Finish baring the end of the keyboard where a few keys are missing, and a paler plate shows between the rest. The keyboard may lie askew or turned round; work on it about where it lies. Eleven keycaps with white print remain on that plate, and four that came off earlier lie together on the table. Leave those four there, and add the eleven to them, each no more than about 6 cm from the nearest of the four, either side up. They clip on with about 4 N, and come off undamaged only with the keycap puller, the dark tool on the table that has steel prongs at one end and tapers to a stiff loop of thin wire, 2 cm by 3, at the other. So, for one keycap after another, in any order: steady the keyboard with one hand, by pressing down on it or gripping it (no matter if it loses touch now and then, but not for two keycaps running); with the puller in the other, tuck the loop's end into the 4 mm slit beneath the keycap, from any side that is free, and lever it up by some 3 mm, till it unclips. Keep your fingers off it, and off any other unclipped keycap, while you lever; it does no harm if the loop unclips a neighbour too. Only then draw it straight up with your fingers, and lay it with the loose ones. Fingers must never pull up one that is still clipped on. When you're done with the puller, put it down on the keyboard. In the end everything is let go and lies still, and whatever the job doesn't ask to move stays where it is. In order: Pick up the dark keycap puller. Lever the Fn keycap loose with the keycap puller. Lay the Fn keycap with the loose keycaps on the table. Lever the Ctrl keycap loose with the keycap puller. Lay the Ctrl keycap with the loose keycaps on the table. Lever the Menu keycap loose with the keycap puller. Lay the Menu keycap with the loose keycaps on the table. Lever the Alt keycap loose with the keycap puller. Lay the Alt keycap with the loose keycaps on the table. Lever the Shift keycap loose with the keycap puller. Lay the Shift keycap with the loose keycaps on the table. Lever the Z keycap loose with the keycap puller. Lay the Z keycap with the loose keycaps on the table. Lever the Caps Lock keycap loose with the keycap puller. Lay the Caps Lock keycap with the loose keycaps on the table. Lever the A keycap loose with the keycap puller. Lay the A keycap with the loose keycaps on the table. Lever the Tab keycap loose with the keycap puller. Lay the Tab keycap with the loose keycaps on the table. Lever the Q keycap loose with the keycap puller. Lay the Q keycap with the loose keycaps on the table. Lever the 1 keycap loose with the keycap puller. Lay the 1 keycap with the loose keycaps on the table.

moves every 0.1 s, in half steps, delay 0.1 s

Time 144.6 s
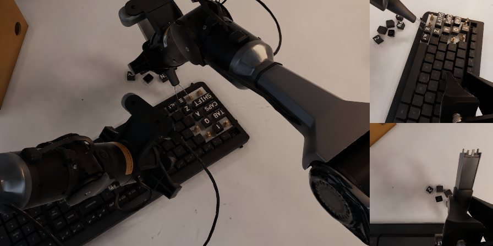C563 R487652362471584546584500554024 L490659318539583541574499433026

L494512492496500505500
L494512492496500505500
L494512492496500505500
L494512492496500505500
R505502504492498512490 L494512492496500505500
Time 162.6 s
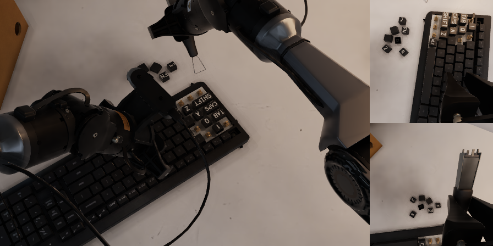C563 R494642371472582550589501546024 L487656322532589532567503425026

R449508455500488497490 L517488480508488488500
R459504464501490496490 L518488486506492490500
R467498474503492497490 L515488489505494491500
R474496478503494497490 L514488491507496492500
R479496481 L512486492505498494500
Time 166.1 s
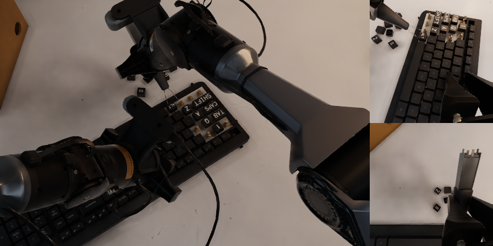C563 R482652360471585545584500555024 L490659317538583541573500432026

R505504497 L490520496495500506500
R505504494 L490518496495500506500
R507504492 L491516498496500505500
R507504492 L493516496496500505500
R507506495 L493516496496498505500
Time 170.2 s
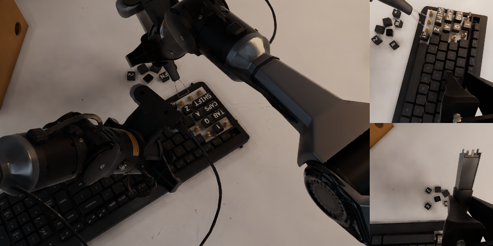C563 R489649364475586545586499551024 L489658319532589533571501429026

R569450561512516508490 L506468553491514511500
R565450557511516509490 L506472553491514511500
R566456555509516508490 L506474553492514512500
R566458553510516506490 L505476552492514512500
R561458549510514506490 L505476552494514510500
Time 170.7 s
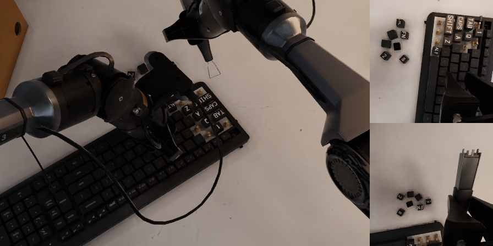C563 R504647373481585548592498540024 L489657328524595520563500423026

R541460539512510508490 L502476540498510506500
R533460532511508509490 L502478534499508504500
R527462529509508508490 L505480531500506503500
R527462529512508508490 L505480531500506503500
R523460528512506508490 L505478528503506503500
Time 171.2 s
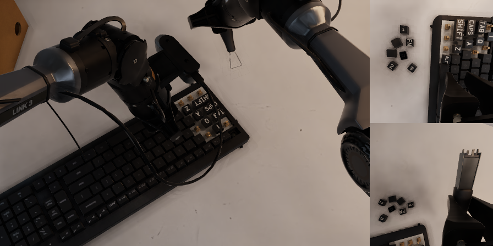C563 R514647378484585550594498533024 L489658334519598512558498419026

R517462526512506508490 L503478527504506501500
R514460526512504508490 L504478525504504501500
R511460523512504508490 L503478524504504501500
R511460523512504508490 L503476524506504500500
R511462523512504508490 L503476524506504500500
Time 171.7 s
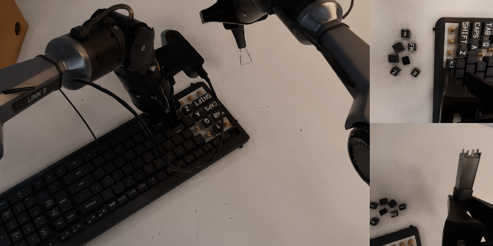C563 R519647380486585550595498530024 L489659337516598508556498417026

R509460524512504508490 L503476524506504500500
R503460521512502508490 L503474521507502498500
R497462519512500508490 L502474515507500498500
R493462517512500508490 L502474515508500497500
R493462517512500508490 L505474515508500497500
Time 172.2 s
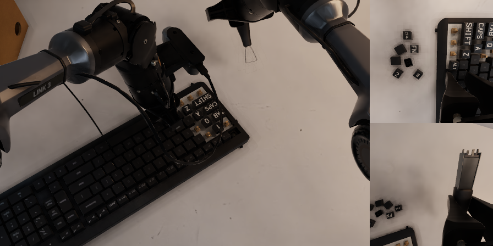C563 R521647381487585550596498528024 L489659338515599507554497416026

R493462517512500508490 L505474515508500497500
R494464516510500506490 L502476513507500498500
R495468512509500505490 L501480508505500497500
R496480507506500502490 L502484504
R497492503 L502488501
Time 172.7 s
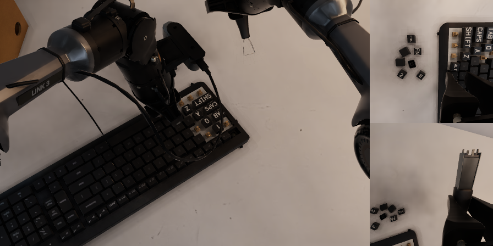C563 R520643383485583554596500528024 L489657340516598509554499416026

L500494500
L501500498
hold
hold
L515508508
L525514517501500498500
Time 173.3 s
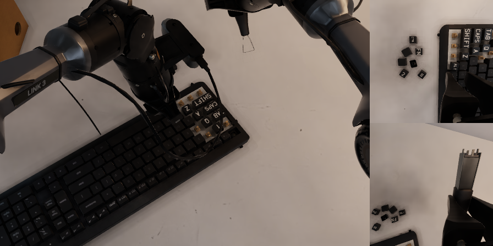C563 R520642383484582555596500528024 L489656340516598510554500416026

L528516517
L519526506
L511530499497500503500
L508526499
L508522499
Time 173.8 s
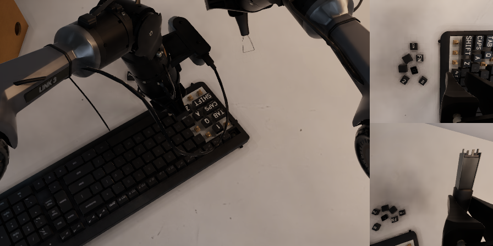C563 R520642383484582555596500528024 L492658342516598510553500415026

L507516501
L506512502
L506512502
L506512502
L506510502500498500495
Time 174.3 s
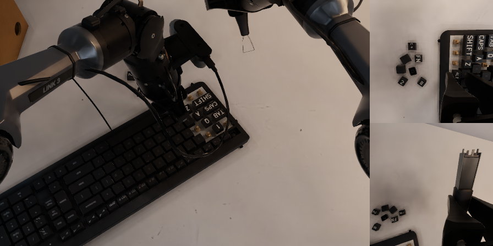C563 R520642383484582555596500528024 L492659342516598510554499416026

L504506501500500500495
L503502500500500500495
L502500501500500500495
L502498501500500500495
L502498501500500500495
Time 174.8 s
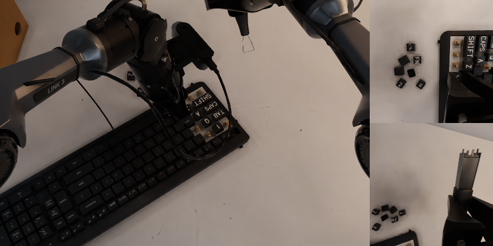C563 R520642383484582555596500528024 L493660342516598510554500416018

L500500500500500500495
L498502499499500502495
L498502499499500502495
L498500499499500502495
L498500499500500500495
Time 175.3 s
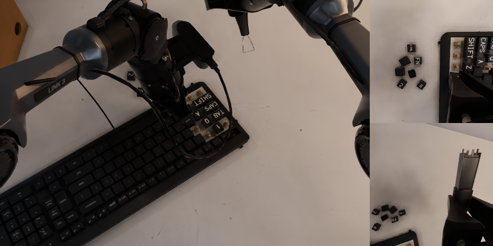C563 R520642383484582555596500528024 L493660342516598510554500416014

L500494500500500500508
L500490500
L502486501501500498500
L503486503
L500486503
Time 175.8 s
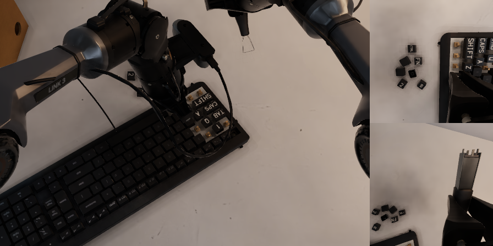C563 R520642383484582555596500528024 L493659342516598510554500416014

L500484503503500497500
L500486503
L500484503
L500482503
L500480503
L500478503
L500476503
L500478503
L500480503
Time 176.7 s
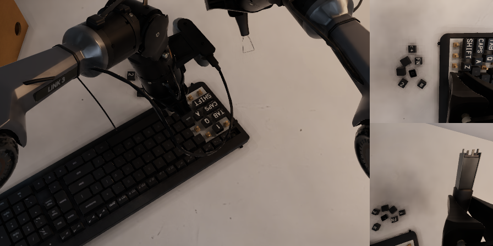C563 R520642383484582555596500528024 L493658342516598510554500416014

L500482503
L500482503
L500482503
L500486503
L500490503
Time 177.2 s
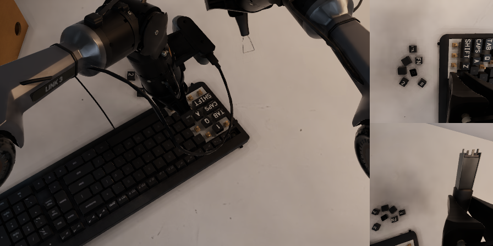C563 R520642383484582555596500528024 L493657342516598510554500416014

L500494503
L500496503
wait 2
L488496511
L473492519
L449492530
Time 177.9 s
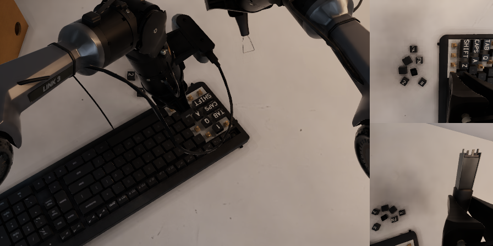C563 R520642383484582555596500528024 L493656343517598511554500416014

L429496538500500503500
L443502525
L443510522
L439518524495500503500
L452518519495502503500
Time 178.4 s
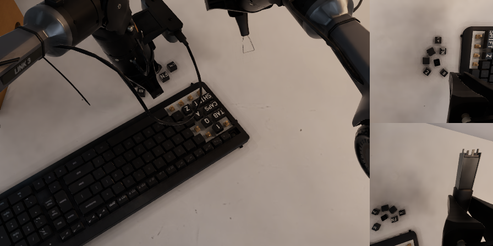C563 R520642383484582555596500528024 L481654351517598513555502417014

L449536519495500503500
L446558519492502503500
L462556509492502503500
L479554503493502502500
L493548496495500503500
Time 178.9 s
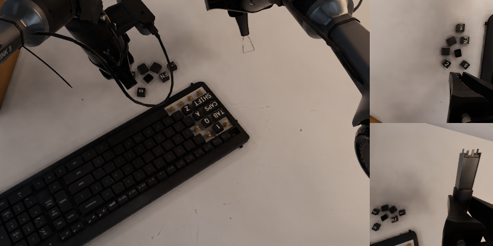C563 R520642383484582555596500528024 L471657357516598513556501417014

L501544490493502502500
L501544487493502502500
L501538487493502502500
L501532487493502502500
L501528487493502502514
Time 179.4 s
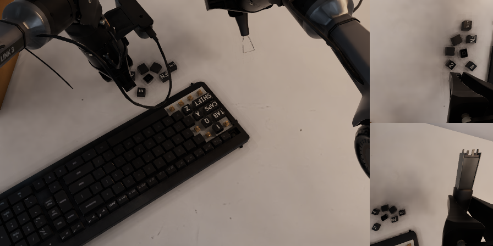C563 R520642383484582555596500528024 L471660357517598513556502417014

L499526486493502502507
L498526487493502502500
L498526487495502503500
L499524489
L501516493
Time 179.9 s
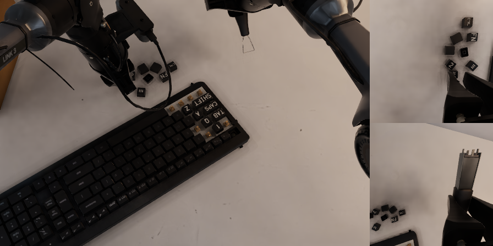C563 R520642383484582555596500528024 L470663356516598511555500417021

L501506496
L501484498
L501468498
L516452479504496498506
L530436463511492494506
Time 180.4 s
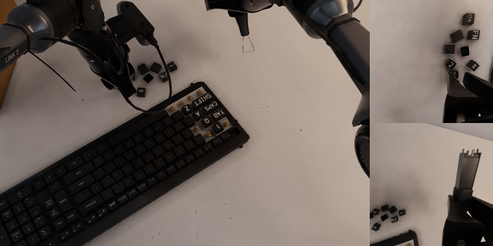C563 R520642383484582555596500528024 L470664356516598510555500417021

L534438458512490492500
R487500491500496500490 L539452452514486491500
R473500482500492500490 L540466445518482489500
R470500479500490500490 L538474448518482489500
R451496468500484500490 L537478442519484487500
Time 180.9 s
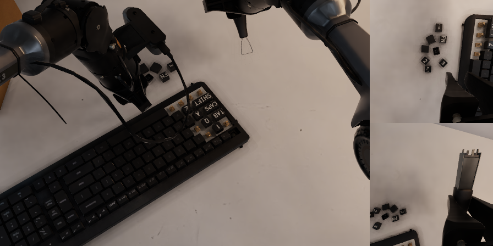C563 R519643382484583554596499530024 L478655344520596518561502421026

R439490460503480503490 L536482438519484485500
R438486461503482503490 L529484443519484485500
R434488457505480504490 L529488440517484483500
R432490453503480503490 L529490437517486480500
R441492456503480503490 L526492443517488480500
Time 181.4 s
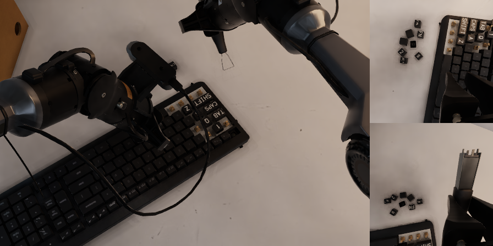C563 R508644374478584550591499541024 L484655330525592529569504428026

R445494460503482503490 L524492452514492481500
R452494463505484504490 L522492463512494484500
R460492467505486504490 L519490472509496487500
R469492475505490504490 L517490478508496488500
R475490480503492503490 L513490482506498490500
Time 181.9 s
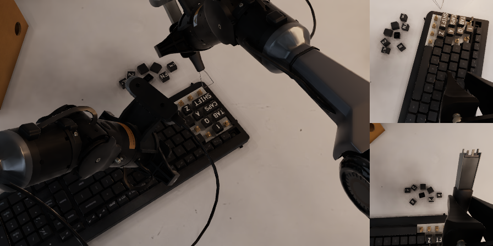C563 R497645365472584547585499552024 L488656320532588536573502431026

R478490486503494503490 L512490486506498490500
R485488490503496503490 L508488494505498491500
R491494495 L506486500505498494500
R494500498 L506486502
R497502500 L505486504
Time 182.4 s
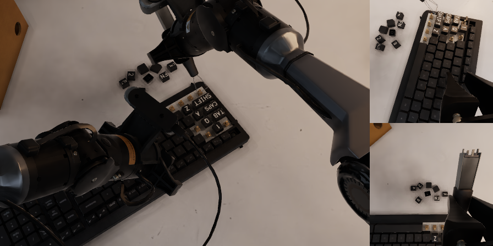C563 R495646363471584546584499554024 L489657317534586537574500432026

R497506500500498503490 L505486504
R497508500 L503488503
R497506500 L503490503
R499506502 L502494501
R499506502
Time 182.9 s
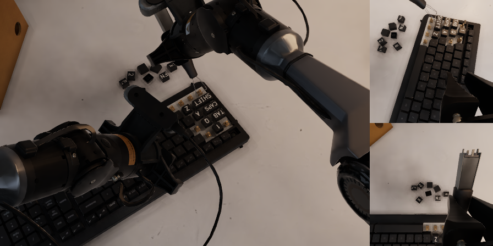C563 R494646363470584546583499555024 L490655318535585539574500433026

R499504502
R497504500
R497504500
R499504502
R500504500
hold
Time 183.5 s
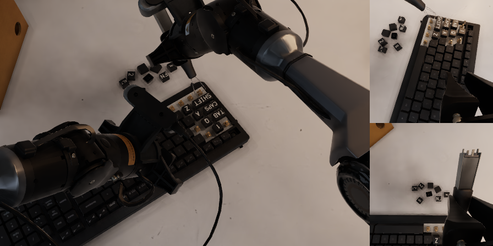C563 R494647363469583546583500555024 L490655318535585539574500433026

hold
hold
hold
R500508503 L500512500
R502518504500502497490 L500524500
R502524504 L498530499
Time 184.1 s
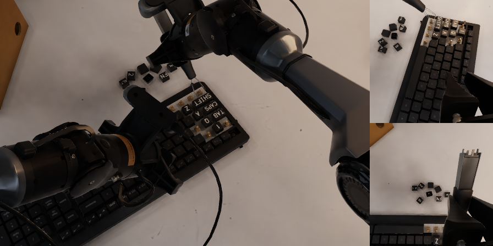C563 R494648363469583546583500555024 L490655318536585540574500433026

R503526503 L497536495
R503516503 L497530495
R503510503 L495526493
R503506503 L494524495
R503506503 L492526493
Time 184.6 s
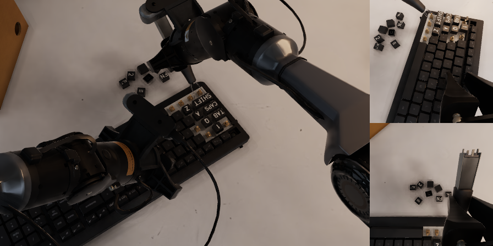C563 R494651363470584546583500555024 L489659317536584540574500433026

R503506500 L494522495
R503506500 L494518495
R504504498 L493518496496500505500
R507504498 L493520496495500506500
R508504497 L491520495495502506500
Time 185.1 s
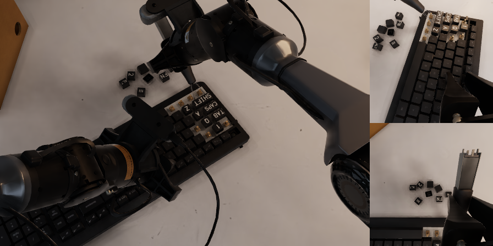C563 R494652363470583546584500555024 L490659317537583541574500433026

R508506494 L493518496495500506500
R509506492 L493518496495500506500
R511506491 L493518496496500505500
R511508491 L491516495496500505500
R509508489 L491514495496500505500
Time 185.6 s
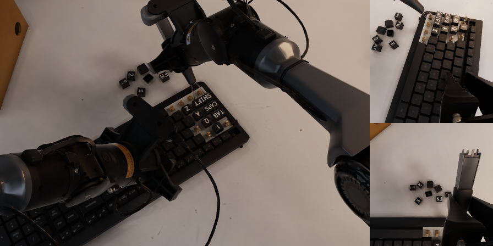C563 R494651363469582547584500555024 L490659317538583541573500432026

R508508491495500496490 L491516495496500505500
R509508492495500496490 L490516494496500505500
R508508494495500496490 L491516495496500505500
R507508492495500496490 L490516494495500506500
R507508492495500496490 L490516494495500506500
